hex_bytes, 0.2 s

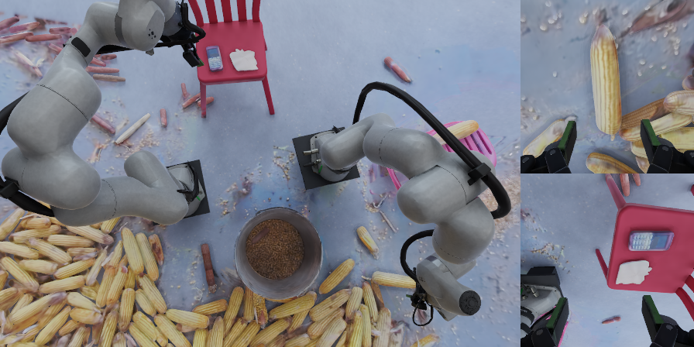R -204 879 590, 25 97 6, -23 0 97, 84. L 593 1243 -191, -1 100 -1, -17 -1 -99, 77. Camera 1388, 0 98 21, 100 0 0

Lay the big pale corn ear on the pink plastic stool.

80080080080080080013E8027FB80080F7F77FC285
